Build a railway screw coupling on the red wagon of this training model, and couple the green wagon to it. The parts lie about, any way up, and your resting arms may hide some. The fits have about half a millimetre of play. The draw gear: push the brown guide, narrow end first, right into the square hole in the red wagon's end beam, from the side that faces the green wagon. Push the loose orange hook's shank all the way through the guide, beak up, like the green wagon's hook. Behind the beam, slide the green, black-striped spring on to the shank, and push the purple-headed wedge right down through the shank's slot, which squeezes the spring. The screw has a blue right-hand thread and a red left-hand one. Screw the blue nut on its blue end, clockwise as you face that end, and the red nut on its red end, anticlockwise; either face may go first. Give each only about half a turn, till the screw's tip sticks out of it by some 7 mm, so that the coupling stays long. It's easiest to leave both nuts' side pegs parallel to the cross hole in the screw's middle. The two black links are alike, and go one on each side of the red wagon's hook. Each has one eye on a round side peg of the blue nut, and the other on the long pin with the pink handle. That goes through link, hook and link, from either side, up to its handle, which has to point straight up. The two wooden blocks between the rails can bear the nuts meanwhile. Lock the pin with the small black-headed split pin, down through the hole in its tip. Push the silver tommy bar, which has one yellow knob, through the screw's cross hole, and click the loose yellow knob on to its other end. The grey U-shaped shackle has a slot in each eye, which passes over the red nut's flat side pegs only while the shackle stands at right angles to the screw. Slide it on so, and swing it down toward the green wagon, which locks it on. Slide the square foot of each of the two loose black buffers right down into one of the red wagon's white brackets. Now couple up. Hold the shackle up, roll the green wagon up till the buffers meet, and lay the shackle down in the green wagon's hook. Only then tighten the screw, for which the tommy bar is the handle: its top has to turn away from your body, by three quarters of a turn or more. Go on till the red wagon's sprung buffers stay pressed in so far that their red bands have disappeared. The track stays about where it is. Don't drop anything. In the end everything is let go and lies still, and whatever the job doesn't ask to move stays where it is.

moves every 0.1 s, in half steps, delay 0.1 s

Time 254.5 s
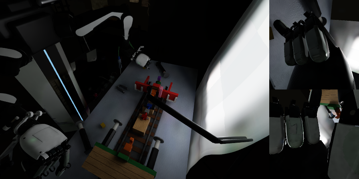C547 R438611266518598490408520535035 L526665471513598516577500436034

L492508493
L492508493
L491510490
L494508494
L495506496497498501465
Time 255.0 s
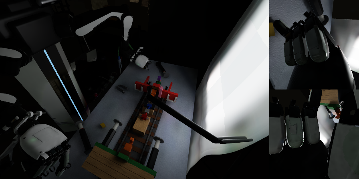C547 R438611266518598490408520535035 L525666470513598516577500436034

L495504496499498502465
L497504497499500502479
L499502497499500502486
L499502497499500502486
L498502499499500502486
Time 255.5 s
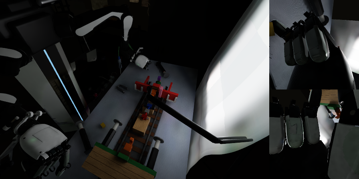C547 R438611266518598490408520535035 L524667470512598516578500437018

hold
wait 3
R502502511504500499539 L501472496500502500490
R506502525508498501539 L506442496499504502490
R507500522507498498530 L510446497
R514498528510498495517 L530436491501506496490
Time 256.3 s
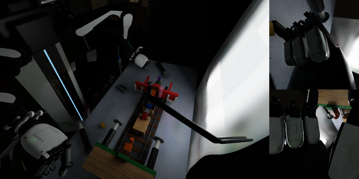C547 R438612267517598492408518535059 L522663468508599514577503436018

R511498523509500499511 L535430478495508502490
R512498525510500497508 L540422476497512503490
R522496535515498494506 L541420468498514499490
R524498542515498494505 L536424457497514501490
R527496545518500491505 L529428453495514502490
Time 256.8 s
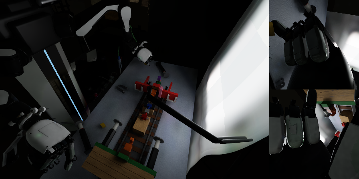C547 R438613272514599496407515535068 L527650462502600508572504431018

R535500557521498495505 L524430449497514501490
R544502568523498495505 L516434446498516499490
R551504573523496495505 L511438443496516501490
R554506571520492496505 L506442439496516501490
R554510570519492500505 L501444435496516499490
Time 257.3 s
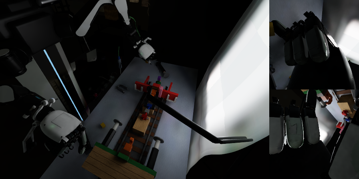C547 R447615287517597516408511537069 L527637449494600504561506421018

R552512564516492501505 L499448434496514499490
R555514561516492501500 L496454439496514499490
R556516558516492501500 L492460442494512498490
R557516556514492503500 L490464444494510498490
R558518554514492503500 L488470449494510498490
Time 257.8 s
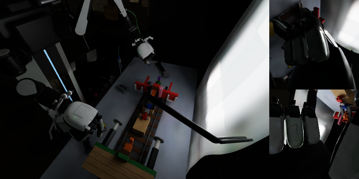C547 R459618301517593532407505536069 L523630434491600502551506414018

R559520554516492503500 L488472454494508498490
R560522553516492503500 L488478460496508499490
R563522549516494501500 L489480458495508496490
R563524549516494501500 L489482458493508495490
R562526547516492501500 L487484459493508495490
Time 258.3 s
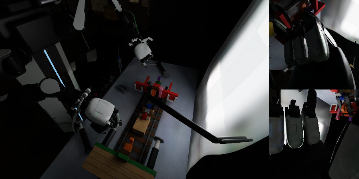C547 R471622311516588545406499534069 L519626425490600501543505410018

R565528546516492501500 L487486459495508496490
R565530544516494503500 L487486459495508496490
R564530541516494503500 L491486459494510494490
R565532539518494502500 L486488455493510495490
R565534537518494502500 L482488449493512495490
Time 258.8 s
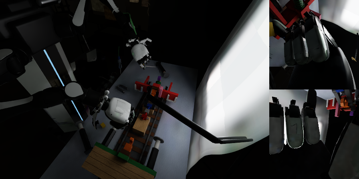C547 R486627320513580559405494530069 L516624416492600498537501407018

R565536533518494502500 L482486447494514494490
R566538529518494502500 L477486439494516494490
R567542527518494502500 L473484431492516493490
R564544522518496502500 L470484426492518493490
R561546519521496501500 L464488426492520493490
